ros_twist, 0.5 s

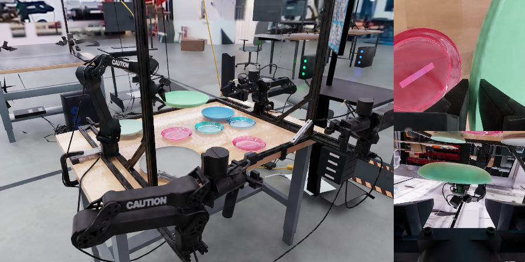R 38 -220 172, 20 98 -5, -98 20 -10, 80. L 96 133 168, 1 -62 -79, 2 -79 62, 7. Camera -1100 775 611, 75 -53 -41, -57 -82 0

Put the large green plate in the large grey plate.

right_twist: {linear: {x: 0.000, y: 0.000, z: 0.000}, angular: {x: 0.00, y: 0.00, z: 0.00}}
right_gripper: {position: 0.080}
left_twist: {linear: {x: -0.134, y: 0.096, z: -0.087}, angular: {x: 0.17, y: -0.05, z: -0.92}}
left_gripper: {position: 0.000}
